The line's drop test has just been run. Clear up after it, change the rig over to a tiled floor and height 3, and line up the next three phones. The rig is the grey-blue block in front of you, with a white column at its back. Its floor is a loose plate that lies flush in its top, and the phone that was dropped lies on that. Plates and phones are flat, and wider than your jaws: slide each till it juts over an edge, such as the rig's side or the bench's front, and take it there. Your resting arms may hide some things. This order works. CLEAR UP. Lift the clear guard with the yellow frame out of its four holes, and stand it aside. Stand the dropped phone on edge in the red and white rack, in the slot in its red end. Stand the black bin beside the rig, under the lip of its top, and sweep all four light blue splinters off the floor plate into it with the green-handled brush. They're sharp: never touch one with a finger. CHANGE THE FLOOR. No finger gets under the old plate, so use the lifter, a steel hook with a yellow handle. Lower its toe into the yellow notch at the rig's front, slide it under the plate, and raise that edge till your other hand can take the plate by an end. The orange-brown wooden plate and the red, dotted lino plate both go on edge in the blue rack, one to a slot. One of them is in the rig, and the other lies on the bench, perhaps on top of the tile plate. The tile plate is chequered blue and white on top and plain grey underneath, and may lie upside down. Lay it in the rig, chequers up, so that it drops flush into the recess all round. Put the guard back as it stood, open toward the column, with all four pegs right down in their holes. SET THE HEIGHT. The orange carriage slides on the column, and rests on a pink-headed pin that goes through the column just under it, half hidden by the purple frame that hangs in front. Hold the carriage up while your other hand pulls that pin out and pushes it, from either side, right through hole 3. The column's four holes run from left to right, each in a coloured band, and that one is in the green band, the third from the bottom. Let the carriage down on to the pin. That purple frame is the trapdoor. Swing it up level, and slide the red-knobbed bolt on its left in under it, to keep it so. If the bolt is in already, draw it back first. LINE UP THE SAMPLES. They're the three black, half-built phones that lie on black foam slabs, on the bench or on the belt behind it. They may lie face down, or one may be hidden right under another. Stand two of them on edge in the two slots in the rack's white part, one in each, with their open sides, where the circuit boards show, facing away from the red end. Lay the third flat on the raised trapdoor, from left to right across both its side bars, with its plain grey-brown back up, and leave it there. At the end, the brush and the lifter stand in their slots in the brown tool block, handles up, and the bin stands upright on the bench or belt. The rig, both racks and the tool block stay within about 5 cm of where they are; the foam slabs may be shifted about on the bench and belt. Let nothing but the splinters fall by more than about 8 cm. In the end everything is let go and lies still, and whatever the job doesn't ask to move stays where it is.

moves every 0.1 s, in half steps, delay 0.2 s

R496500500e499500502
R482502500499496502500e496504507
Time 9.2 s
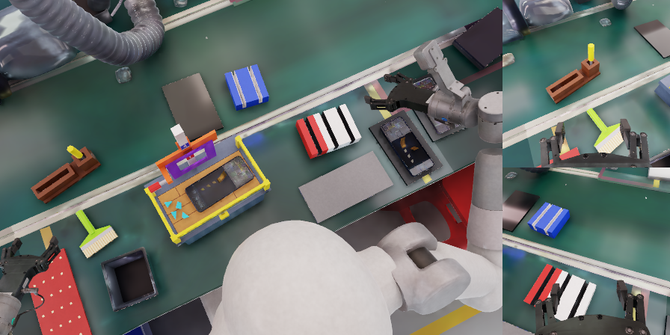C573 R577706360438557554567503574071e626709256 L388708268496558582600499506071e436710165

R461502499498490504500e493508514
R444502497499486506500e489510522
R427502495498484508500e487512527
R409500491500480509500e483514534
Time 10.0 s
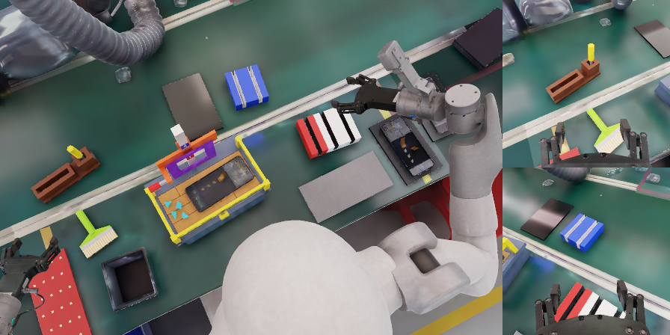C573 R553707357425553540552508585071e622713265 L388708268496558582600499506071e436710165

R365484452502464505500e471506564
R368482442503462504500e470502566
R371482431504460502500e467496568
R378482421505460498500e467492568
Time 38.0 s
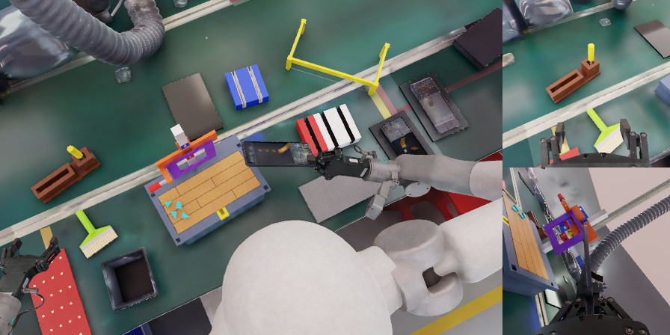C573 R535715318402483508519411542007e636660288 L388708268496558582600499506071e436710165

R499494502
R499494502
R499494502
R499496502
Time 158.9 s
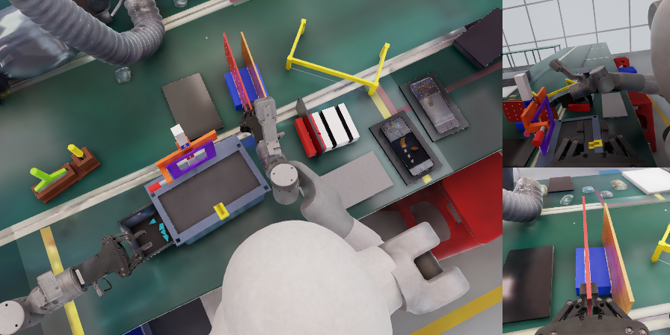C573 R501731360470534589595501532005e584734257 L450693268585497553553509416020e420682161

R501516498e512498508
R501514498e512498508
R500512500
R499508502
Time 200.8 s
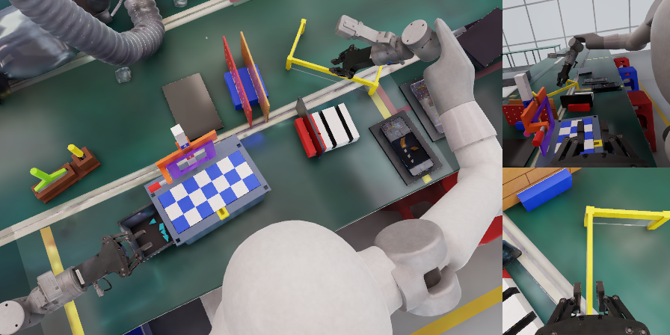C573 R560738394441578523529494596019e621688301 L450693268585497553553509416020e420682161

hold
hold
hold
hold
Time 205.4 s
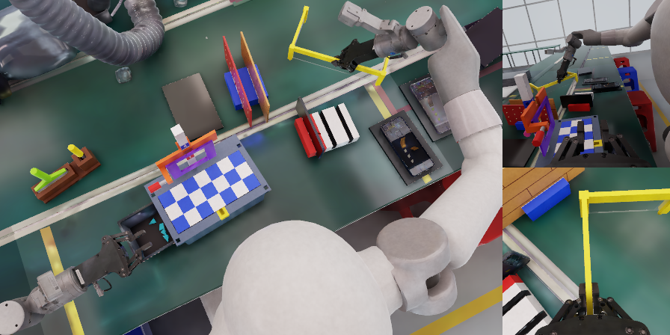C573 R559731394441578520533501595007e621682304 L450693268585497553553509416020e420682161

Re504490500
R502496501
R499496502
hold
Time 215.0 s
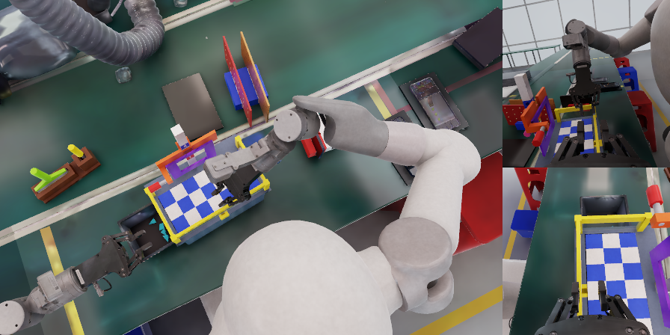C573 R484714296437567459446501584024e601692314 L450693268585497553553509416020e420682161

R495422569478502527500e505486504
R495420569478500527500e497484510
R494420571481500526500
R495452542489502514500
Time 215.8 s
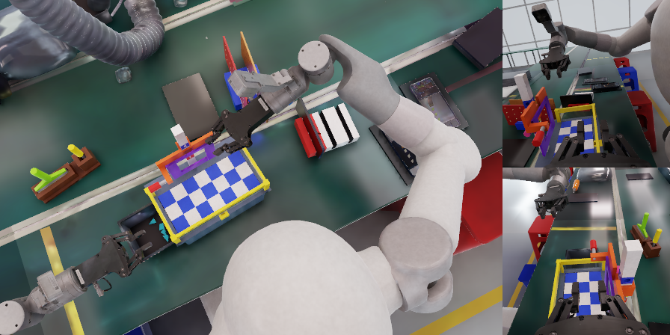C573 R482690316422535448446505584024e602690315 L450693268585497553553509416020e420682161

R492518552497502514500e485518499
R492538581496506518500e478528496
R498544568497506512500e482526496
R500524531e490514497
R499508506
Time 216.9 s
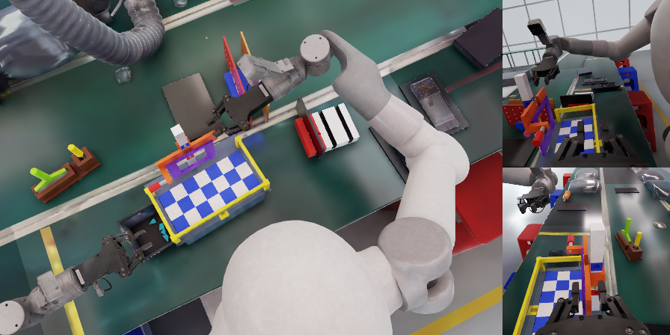C573 R481696329418526449447500585024e598695314 L450693268585497553553509416020e420682161

hold
R496512498e498504499
R487536494e493512496
R485542490e494514495
R491526491e495508497
R497508496
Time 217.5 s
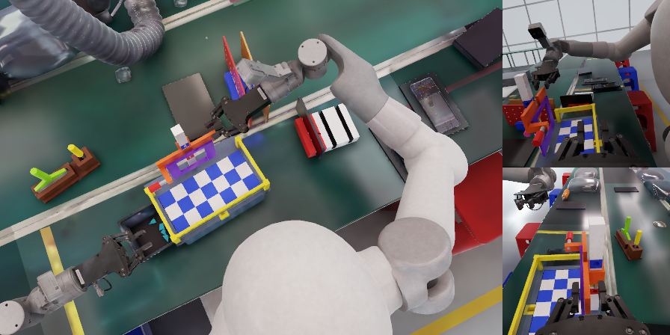C573 R479699328418526450448499585024e598696314 L450693268585497553553509416020e420682161

hold
hold
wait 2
R500500500500500500476
R500500500500500500476
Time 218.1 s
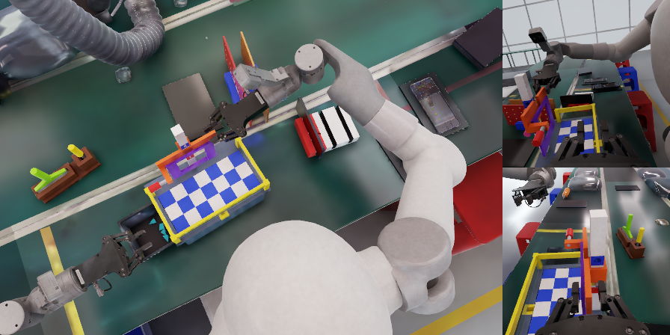C573 R479702328418526449447500585024e597697313 L450693268585497553553509416020e420682161

R500500500500500500486
R499500502500500500493
R499500502500500500493
R499500502500500500493
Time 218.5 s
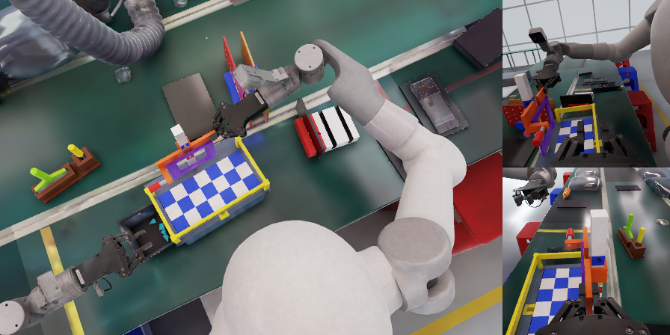C573 R479702327418526449447500585008e597697314 L450693268585497553553509416020e420682161

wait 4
R499492502
R499484502
R499466502
R501452503e508468515
R501444503e510462516
R500444500
R500462500
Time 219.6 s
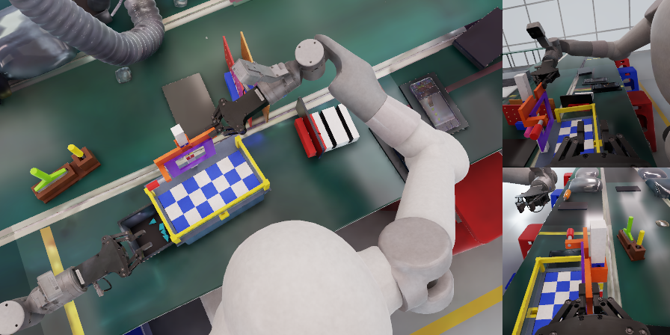C573 R479697327418526449447501585008e598694315 L450693268585497553553509416020e420682161

R500480500
R500490500
R500492500
R500494500
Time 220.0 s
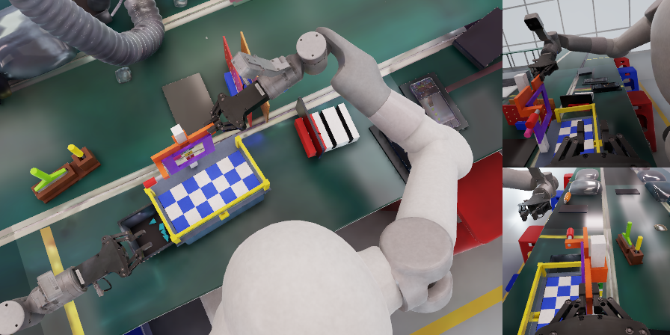C573 R479692327418526449447501585008e598691316 L450693268585497553553509416020e420682161

R500496500
hold
hold
L497502501e503502499
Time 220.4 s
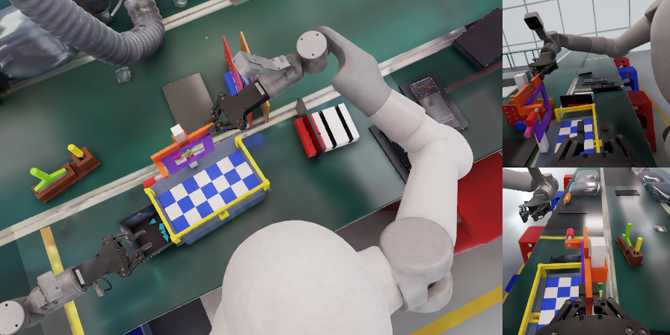C573 R479691327418526449447500585008e598691316 L450693268585497553553509416020e420682161

L495504506500498500500e501508503
L489508513498496499500e500514504
L485514522498494499500e499520511
L482518527499494497500e497528516
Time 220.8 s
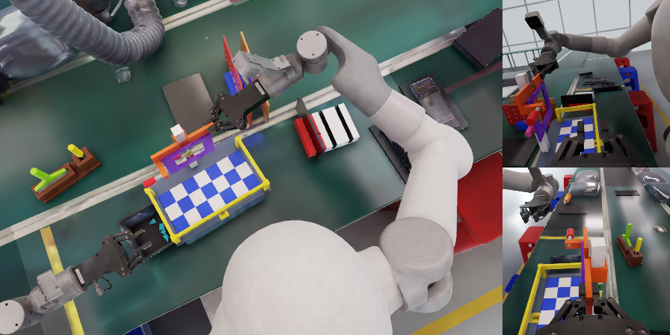C573 R479691327418526449447500585008e598691316 L449694269584497554554509416020e420684161

L482520533497494496500e496532522
L483522540497494496500e493534528
L484522546497496496500e490536535
L488524552497498496500e488536543
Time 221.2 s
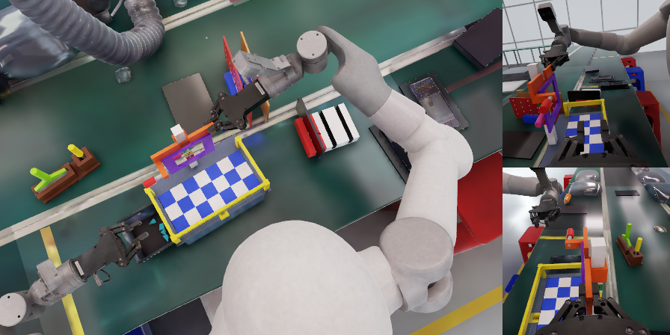C573 R479691327418526449447500585008e598691316 L446698275582497557557506418020e420689165

L493524556496498498500e485534548
L499526562496500500500e484530552
L502524563495502502500e483526558
L506522565494504504500e481520562
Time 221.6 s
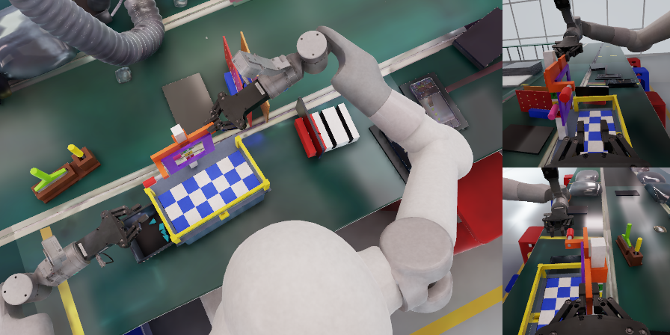C573 R479691327418526449447500585008e598691316 L444704285581497559559502419020e417695173

L509522564493504505500e480512564
L511520563494506508500e478506563
L511518559493506510500e479500561
L509516554492504512500e481494557
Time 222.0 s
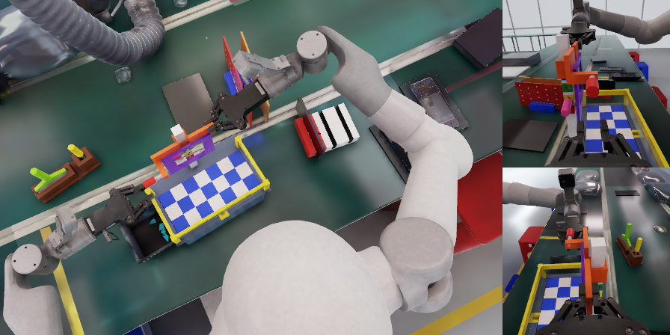C573 R479691327418526449447500585008e598691316 L446709298582503557557499418020e414699185

L509514546494504513500e484492550
L507512541495504511500e486490547
L504510533496504509500e488490539
L502508523496502507500e491490527
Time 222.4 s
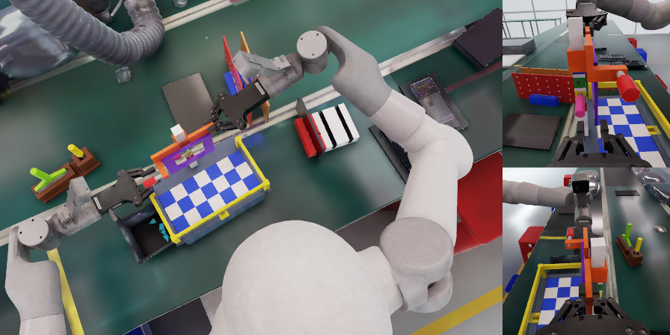C573 R479691327418526449447500585008e598691316 L448713308584512553554499416020e410698196

L499504515e494494517
L499502506e498498508
hold
hold
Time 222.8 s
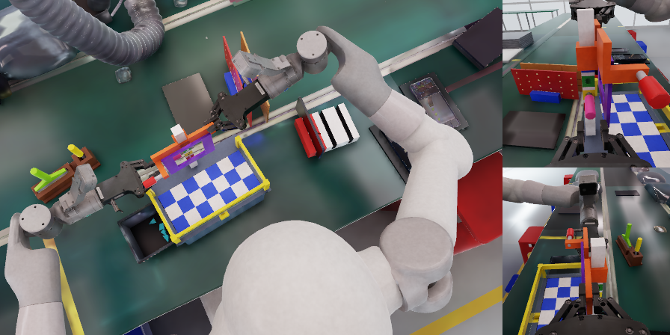C573 R479691327418526449447500585008e598691316 L448714312584516552553500415020e408697201

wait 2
L512500508e501504507
L535500524e505512518
L543498525e506514521
L527496513e503508512
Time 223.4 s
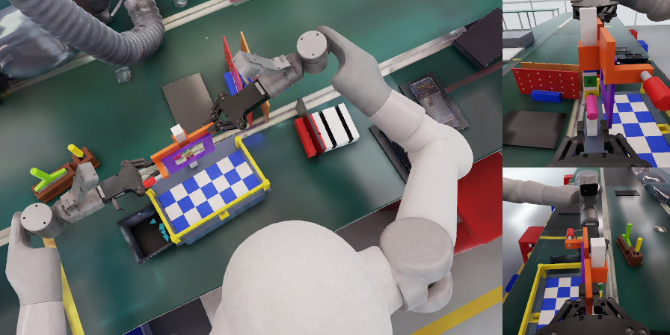C573 R479691327418526449447500585008e598691316 L449715314583517553554500416020e409697201

L507498504
hold
hold
hold
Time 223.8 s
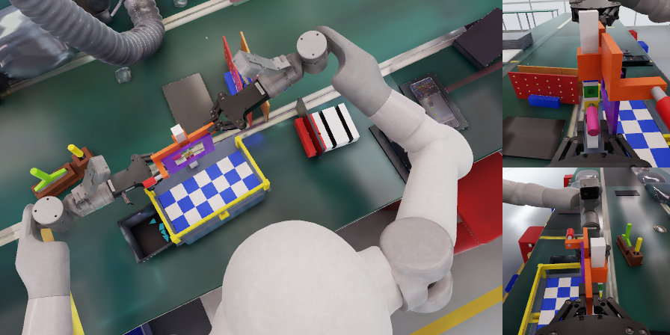C573 R479691327418526449447500585008e598691316 L454714316584516552553500415020e409699204

L501500498499502502479
L501500498499500502479
L500498500500500500486
L500500500500500500486
L500500500500500500486
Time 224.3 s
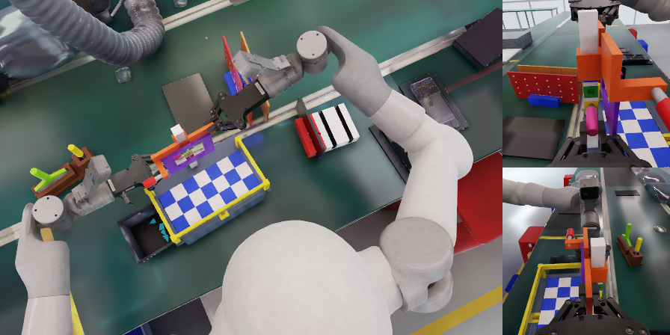C573 R479691327418526449447500585008e598691316 L454714316584517552553500415014e409699204

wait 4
L490498493
L479498488
L476498486
L478500487
L479500488e491480491
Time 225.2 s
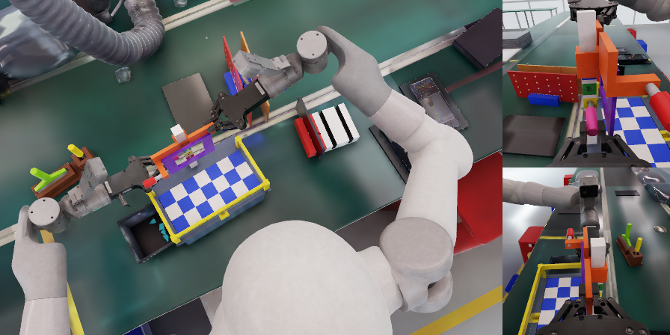C573 R479691327418526449447500585008e598691316 L452714315584517552553500415014e409698203

L480500490e490478493
L484502492
L487500494
L488500492
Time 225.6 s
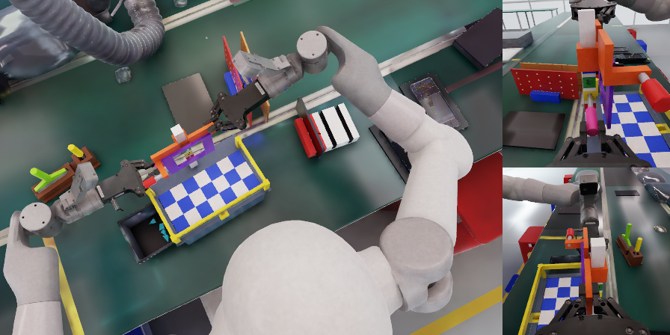C573 R479691327418526449447500585008e598691316 L448714312584517552553500415014e407695201

L491500496
L495498497
Le493486501
L500472500e489476499
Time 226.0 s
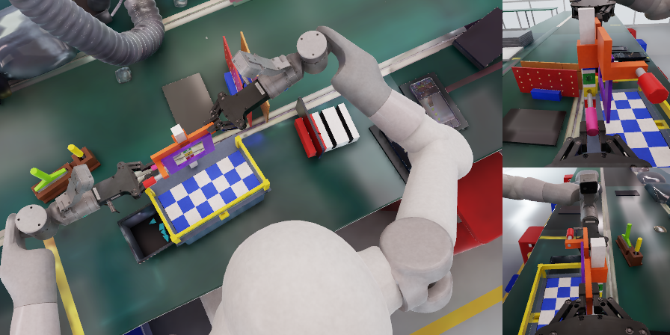C573 R479691327418526449447500585008e598691316 L446714311584517552553500415014e407694200

L504450502
L503462504
L499486502
hold
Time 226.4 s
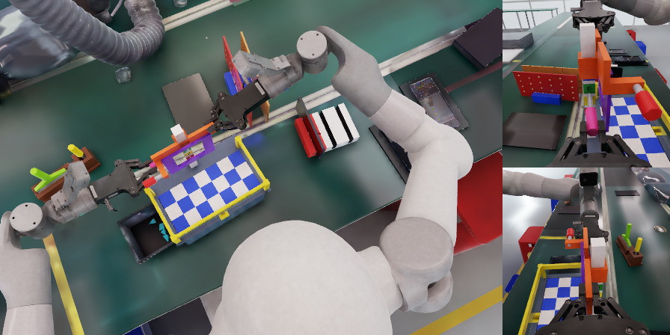C573 R479691327418526449447500585008e598691316 L447709311584517552553500415014e406691200

hold
L502498501
L502496501
L505496503
L507498504
L509498504
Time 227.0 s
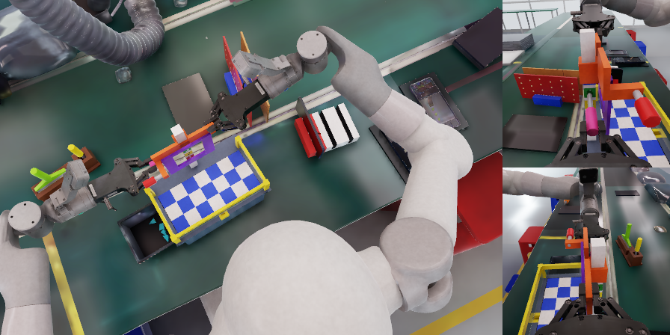C573 R479691327418526449447500585008e598691316 L447708312584517552553500415014e406690200

L509498504
L509500504
L500500500
hold
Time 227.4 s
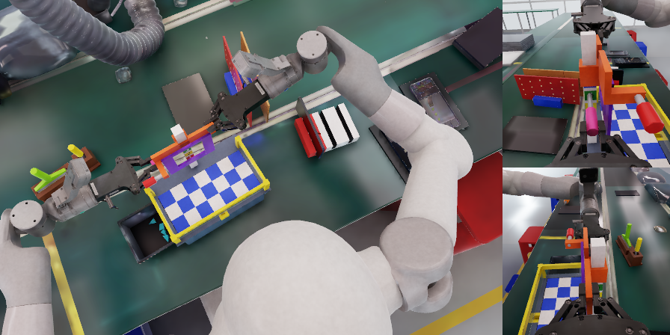C573 R479691327418526449447500585008e598691316 L448707312584517552553500415014e406690200

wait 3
L501500498
hold
hold
L503500499
L504500500
L506500501
L507500504
L509500504
L509500504e496492503
L508500506e496490503
L505500504
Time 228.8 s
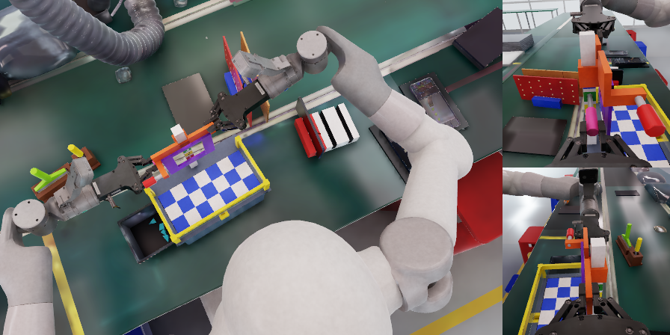C573 R479691327418526449447500585008e598691316 L449708313584517552553500415014e406691201

L506498505
L507498504
L509500504
L506500505
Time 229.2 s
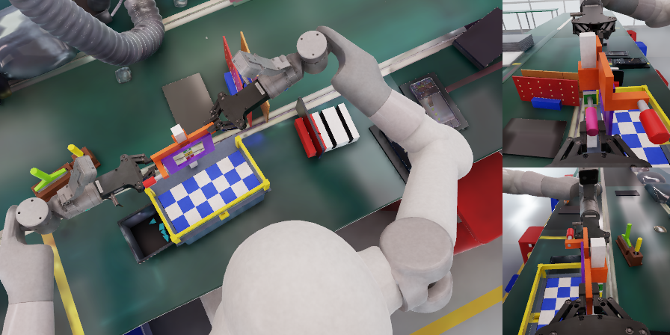C573 R479691327418526449447500585008e598691316 L450708314584517552553500415014e405690201

L506500505
L506500505
L508500506
L509500504
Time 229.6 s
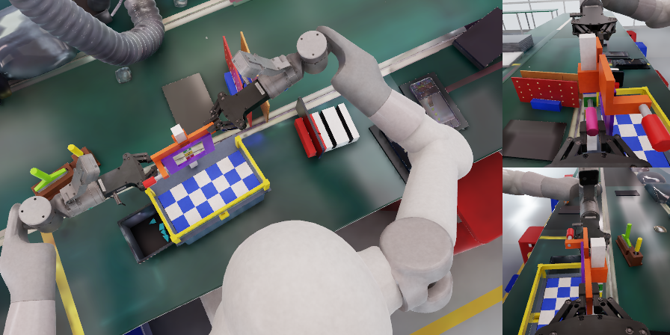C573 R479691327418526449447500585008e598691316 L452708314584517552553500415014e405690202

L507500504
L506500505
L508500506
L506500505e496490503
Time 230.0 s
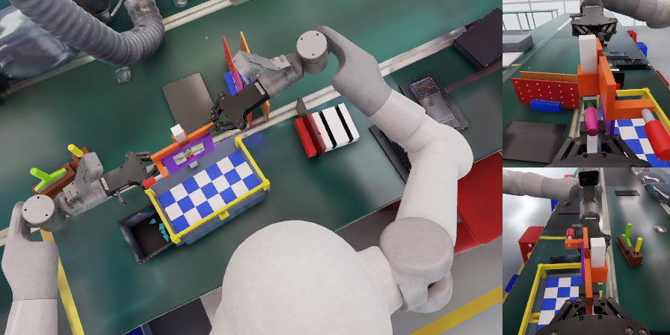C573 R479691327418526449447500585008e598691316 L453707315584517552553500415014e405690202

L504500502e496490500
hold
hold
hold
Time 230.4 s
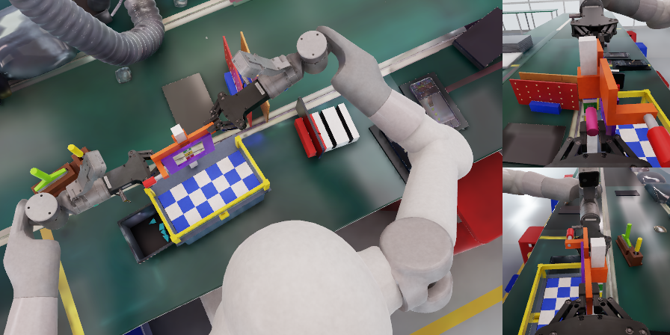C573 R479691327418526449447500585008e598691316 L454707316584517552553500415014e405690203

L500500500500500500514
L500500500500500500508
L499500502500498500507
hold
hold
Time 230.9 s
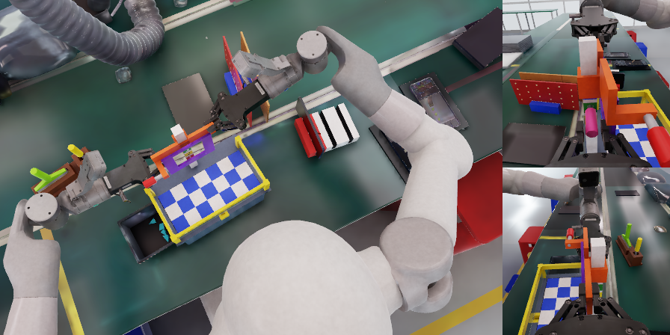C573 R479691327418526449447500585008e598691316 L454707316584517552553500415022e405689203

hold
L490500493
L479498488
L474496485
L475496488
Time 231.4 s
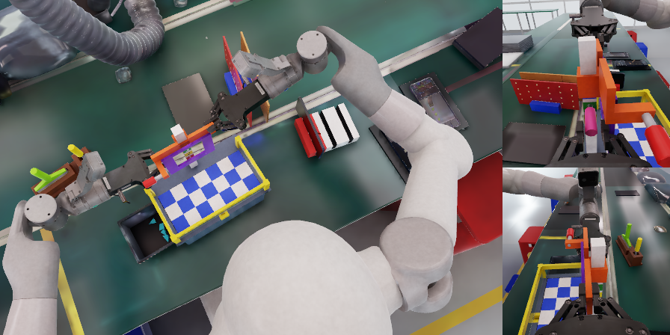C573 R479691327418526449447500585008e598691316 L453707315584517552553500415022e405689202

R500504500e507484504 L475494488
R500508500e509482504 L475492488
R499510502 L475492488
R499510502 L477492489
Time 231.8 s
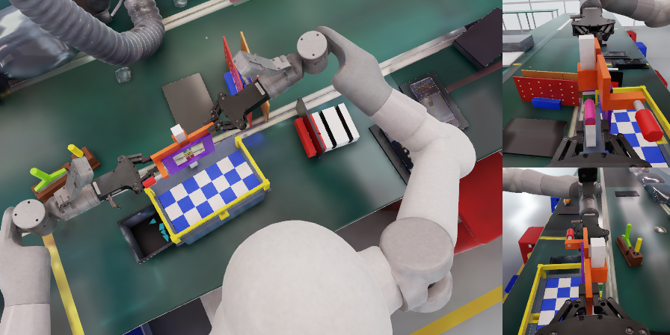C573 R479691327418526449447500585008e599690317 L449706312584517552553500415022e404687200

R500510500 L480492490
R500510500 L482494491
R499510502e505488503 L485494490
R501510503e507486504 L487492489
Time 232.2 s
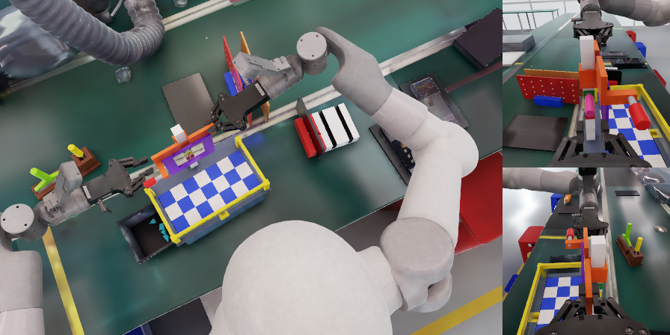C573 R479692327418526449447500585008e599688317 L445705310584517552553500415022e404686198

R502506501 L490492488e495482493
R500506500 L492494489e496482494
R500506500 L493496492
R500506500 L495494493
